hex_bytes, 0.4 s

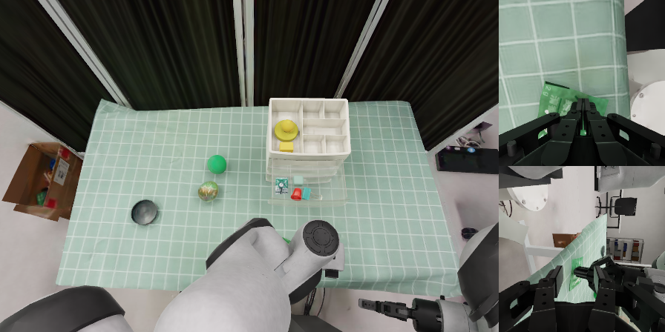R 291 787 -61, -93 31 17, -31 -95 6, 38. L 127 842 45, 1 100 -8, -15 -8 -99, 1. Camera 869, -1 92 38, 100 1 0

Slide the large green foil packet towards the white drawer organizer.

8008008008008008008C980D77679A85F837848FFF
